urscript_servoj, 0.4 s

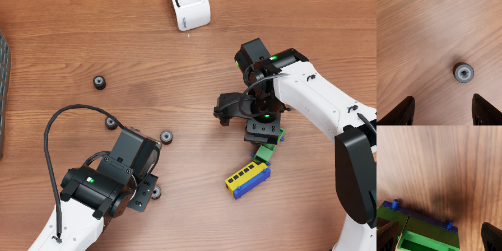R joints 22 114 79 -61 0 -58, 319 -122 49, -6 -3 -100, 98 -17 -5, 70. L joints -28 63 40 -51 -3 -5, 192 145 110, 27 -11 -96, -43 -90 -2, 45. Camera 24 60 916, 33 -3 -94, -4 -100 2
servoj([0.3753, 1.9910, 1.3703, -1.0575, 0.0050, -1.0057]) # right
rq_move(73) # right
servoj([-0.4851, 1.1013, 0.6994, -0.8836, -0.0492, -0.0816]) # left
rq_move(138) # left

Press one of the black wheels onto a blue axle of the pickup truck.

servoj([0.2415, 1.9685, 1.3936, -1.0795, -0.2252, -1.3627]) # right
rq_move(66) # right
servoj([-0.5793, 1.4114, 0.8466, -0.9540, -0.0185, -0.0333]) # left
rq_move(139) # left
